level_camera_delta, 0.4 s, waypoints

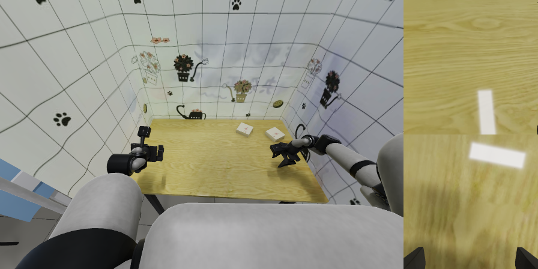R 396 634 412, -33 94 -5, -14 0 99, 57. L -224 527 407, 9 67 74, 99 -1 -10, 89. Base. Camera 706, 0 72 69, 100 0 0

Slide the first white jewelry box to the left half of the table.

R500500500500500500502 L500500500500500500500 B519502500
